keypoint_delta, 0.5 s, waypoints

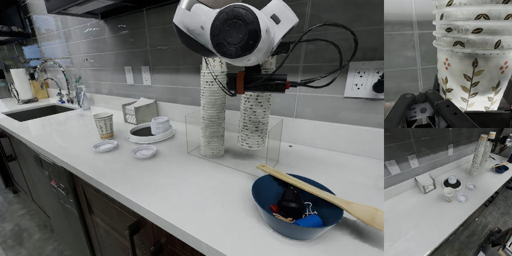R 206 -3 614, 43 7 90, -90 -2 43, 72. Camera 358, -2 34 94, 100 5 0

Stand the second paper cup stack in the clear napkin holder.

R494551496468492518517497490
